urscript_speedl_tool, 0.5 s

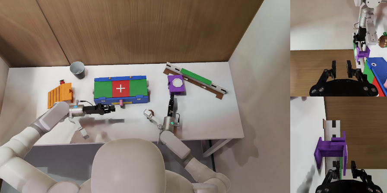R 165 1151 552, 16 0 99, -1 -100 0, 24. L -149 1021 420, 100 0 8, 0 100 0, 23. Camera 1228, 1 90 43, 100 -1 0

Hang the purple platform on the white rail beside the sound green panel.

speedl(in_tool([-0.001, -0.002, 0.078, 0.00, -0.02, 0.00]), a=5) # right
rq_move(170) # right
speedl(in_tool([0.000, 0.000, 0.000, 0.00, 0.00, 0.00]), a=5) # left
rq_move(167) # left
